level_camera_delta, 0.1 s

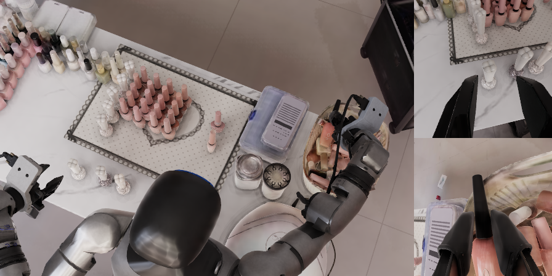R 285 1221 533, -16 63 76, 75 58 -32, 16. L -318 1179 387, 50 56 67, 79 2 -61, 35. Camera 1320, 0 93 37, 100 0 0

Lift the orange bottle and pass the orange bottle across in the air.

R500503500500499499484 L500500500500500500501
